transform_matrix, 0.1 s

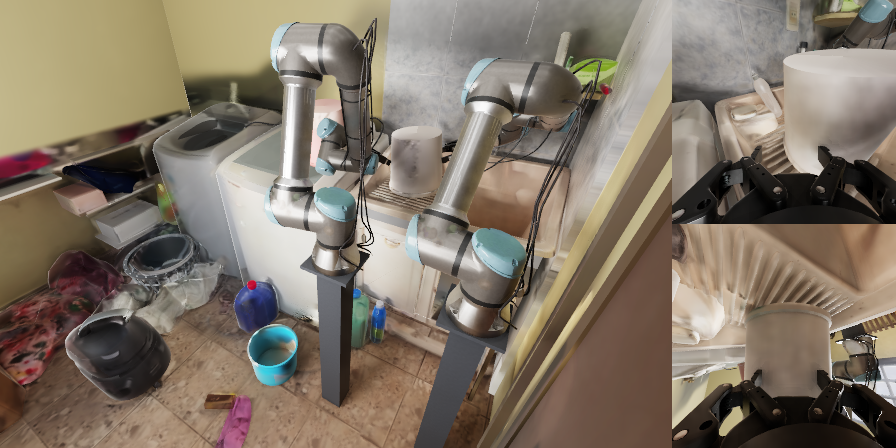R 575 76 962, -46 81 -36, -88 -48 3, 88. L 511 277 930, 68 -50 -53, -58 -81 1, 88. Camera -656 -177 1442, 71 42 -56, 51 -86 0
right matrix: 0.147 -0.877 -0.458 0.575 -0.334 -0.480 0.811 0.076 -0.931 0.034 -0.363 0.962; gripper: 0.088
left matrix: 0.442 -0.582 0.683 0.511 -0.301 -0.813 -0.498 0.277 0.845 0.014 -0.535 0.930; gripper: 0.088

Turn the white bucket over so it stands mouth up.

right matrix: 0.129 -0.876 -0.465 0.570 -0.307 -0.481 0.821 0.080 -0.943 0.037 -0.331 0.976
left matrix: 0.433 -0.586 0.685 0.508 -0.298 -0.810 -0.505 0.276 0.851 0.015 -0.525 0.938
